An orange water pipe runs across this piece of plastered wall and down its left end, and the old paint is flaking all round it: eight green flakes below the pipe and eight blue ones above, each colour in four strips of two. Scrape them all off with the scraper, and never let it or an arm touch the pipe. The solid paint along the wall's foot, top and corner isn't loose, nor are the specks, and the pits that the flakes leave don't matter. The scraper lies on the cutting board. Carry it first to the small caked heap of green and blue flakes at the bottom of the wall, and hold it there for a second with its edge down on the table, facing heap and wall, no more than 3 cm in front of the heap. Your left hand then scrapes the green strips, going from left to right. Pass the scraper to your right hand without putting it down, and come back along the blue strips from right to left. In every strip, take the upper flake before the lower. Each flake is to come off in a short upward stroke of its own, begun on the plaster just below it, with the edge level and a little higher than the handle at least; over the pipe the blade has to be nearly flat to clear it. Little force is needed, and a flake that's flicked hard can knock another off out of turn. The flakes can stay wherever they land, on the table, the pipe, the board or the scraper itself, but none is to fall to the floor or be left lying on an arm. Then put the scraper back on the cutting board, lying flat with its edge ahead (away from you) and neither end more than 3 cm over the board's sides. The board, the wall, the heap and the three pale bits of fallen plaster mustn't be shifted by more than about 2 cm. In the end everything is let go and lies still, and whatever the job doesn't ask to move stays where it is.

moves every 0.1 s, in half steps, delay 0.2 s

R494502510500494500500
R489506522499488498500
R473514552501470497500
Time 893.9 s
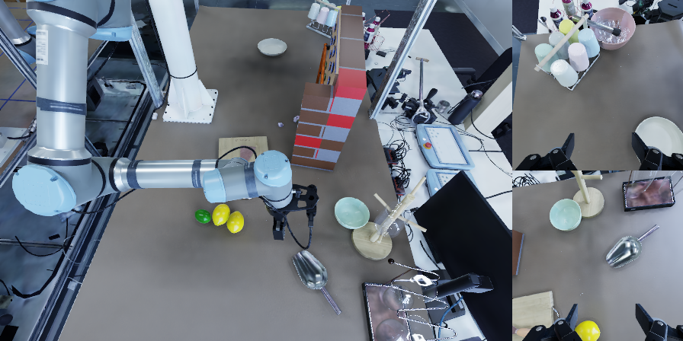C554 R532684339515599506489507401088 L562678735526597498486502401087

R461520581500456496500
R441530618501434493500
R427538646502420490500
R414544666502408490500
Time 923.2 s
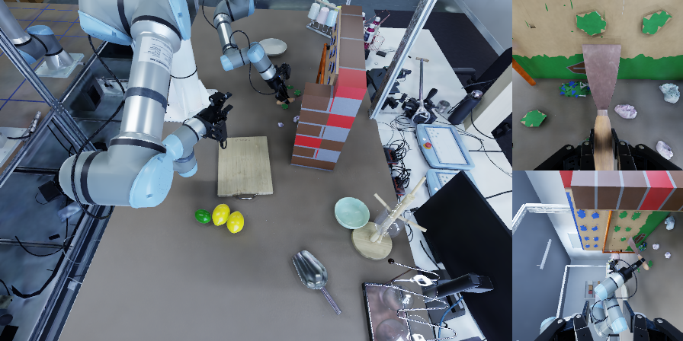C554 R484663455555504584498600496055 L551730533558581490483500401028

L521488498
L515478499
L509470500
L505462502
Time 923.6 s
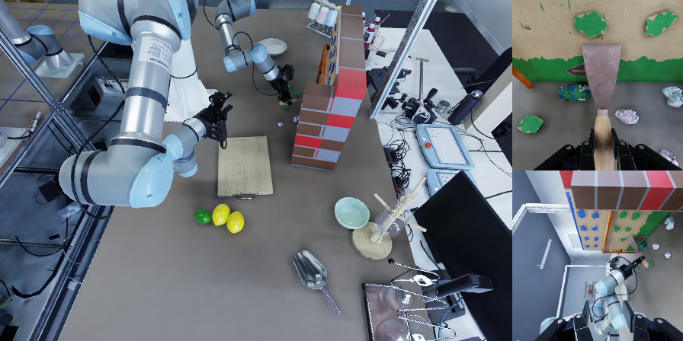C554 R484663455555504584498600496055 L554730532557582490483500401028

L504460503498500496490
L499462503499500494490
L490474507498500492490
L482488509500500491490
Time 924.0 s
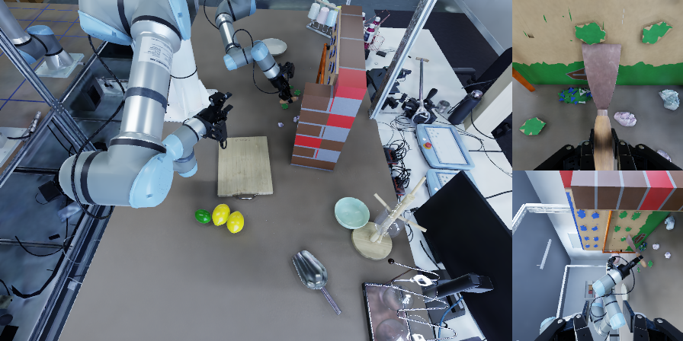C554 R484663455555504584498600496055 L555726532557581490483499401028

L469490489498500492490
L463490472499500494490
L460474431
L459460395
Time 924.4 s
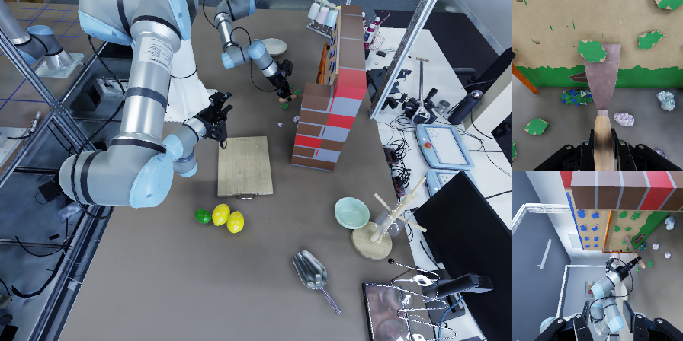C554 R484663455555504584498600496055 L553724532560579489483500401028

L461444367499500503490
L463438357501498506490
L472444375502498508490
L481450397503498510490
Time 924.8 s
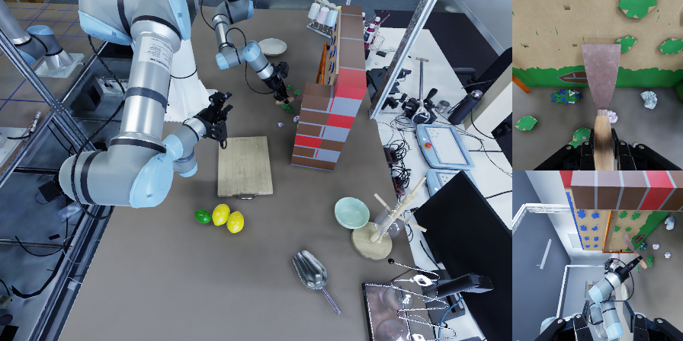C554 R484663455555504584498600496055 L548720521561579489483499401028

L488464432502500508490
L494478458
L498488479
L500492491
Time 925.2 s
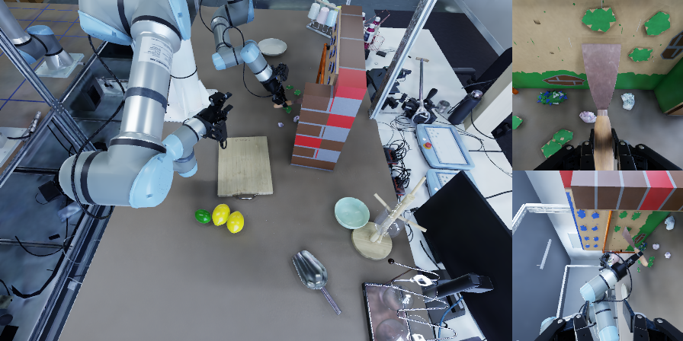C554 R484663455555504584498600496055 L545714508558581490484500401028

L503496496
L504496498
L504498500
L503498501
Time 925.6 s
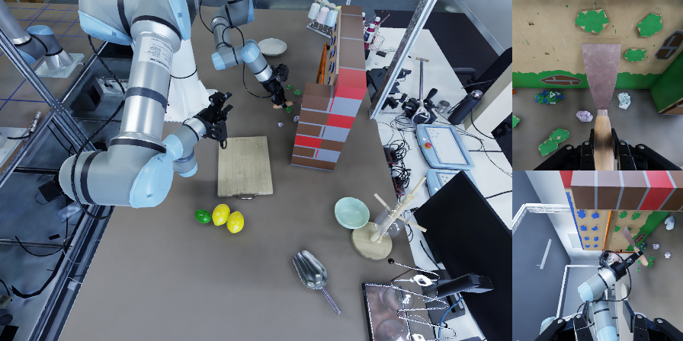C554 R484663455555504584498600496055 L545713506557582490483500401028

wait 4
L511500499
L521500496500500504490
L529500494
L534500492
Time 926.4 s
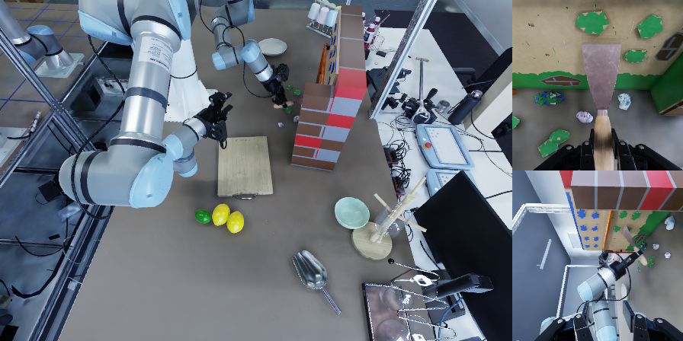C554 R484663455555504584498600496055 L545713506557582490483500401028

L528498493
L522496495
L514490497
L508482498
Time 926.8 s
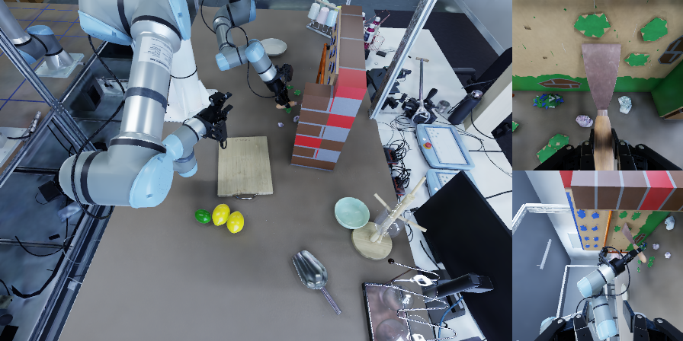C554 R484663455555504584498600496055 L549713506556583490483500401028

L505474497
L504466498499500498490
L501464497500500496490
L497468499499500494490
